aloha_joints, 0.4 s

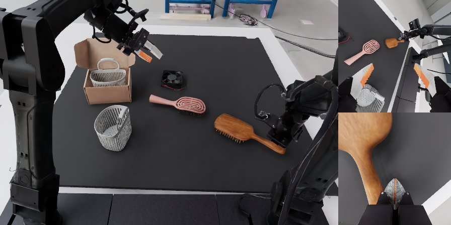R joints -14 93 40 -24 0 -64, 270 -374 25, 22 -8 -97, 68 -71 21, 0. L joints -14 118 122 -81 53 29, 371 42 289, -10 -79 -60, -74 -35 58, 90. Camera -206 0 627, 71 -2 -70, -1 -100 2
[-0.249, 2.058, 2.132, -1.422, 0.919, 0.510, 1.00, -0.244, 1.621, 0.696, -0.420, 0.003, -1.113, 0.00]

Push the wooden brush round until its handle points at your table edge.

[-0.249, 2.058, 2.132, -1.422, 0.919, 0.510, 1.00, -0.187, 1.319, 0.450, -0.443, 0.002, -0.629, 0.00]
